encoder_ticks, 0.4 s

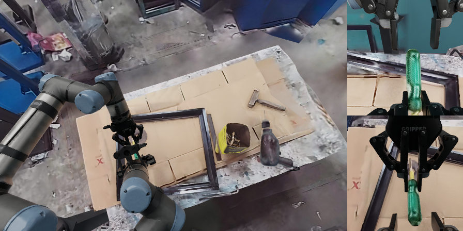R joints -25 -89 -106 -53 78 27, 409 44 288, 34 25 -91, 58 -82 -1, 49. L joints -95 -116 -74 -122 61 152, 460 78 239, -64 -42 -64, -56 83 1, 20. Camera 352 -117 1098, 32 7 -95, 22 -98 0
1762,1038,841,1445,2939,2355,49,964,729,1203,655,2744,3773,20

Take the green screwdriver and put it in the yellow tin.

1756,1020,832,1471,2942,2351,48,964,729,1203,655,2744,3773,0
